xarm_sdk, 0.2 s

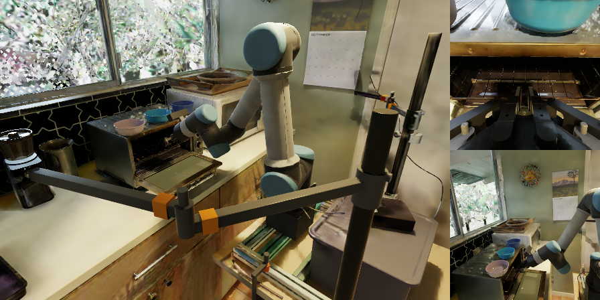R 495 226 183, 80 11 -59, 13 -99 0, 11. Camera -422 823 642, 63 -65 -42, -72 -69 0
arm.set_servo_cartesian([495.4, 226.4, 183.3, -180.0, -53.5, 7.5])
arm.set_gripper_position(112)

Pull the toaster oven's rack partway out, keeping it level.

arm.set_servo_cartesian([507.0, 226.7, 177.9, -180.0, -53.8, 7.4])
arm.set_gripper_position(111)
